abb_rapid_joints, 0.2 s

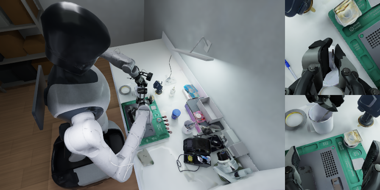R joints -62 -60 42 -108 -53 -21 35, 365 81 183, 27 86 -42, 95 -30 0, 105. L joints 54 -29 -39 -115 30 10 -51, 407 209 134, 43 -29 -85, -57 -82 -1, 3. Camera 173 -505 1085, 17 55 -82, 96 -28 1
T_ROB_R: MoveAbsJ [-62.0,-60.4,41.9,-108.2,-52.8,-20.8,35.5], vmax, fine, tool0;
T_ROB_R: g_MoveTo 104.6;
T_ROB_L: MoveAbsJ [53.9,-28.7,-38.7,-115.4,29.9,9.9,-50.7], vmax, fine, tool0;
T_ROB_L: g_MoveTo 3.2;

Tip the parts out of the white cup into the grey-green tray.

T_ROB_R: g_MoveTo 105.3;
T_ROB_L: MoveAbsJ [54.9,-28.7,-38.2,-114.7,30.4,9.5,-49.3], vmax, fine, tool0;
T_ROB_L: g_MoveTo 0.0;
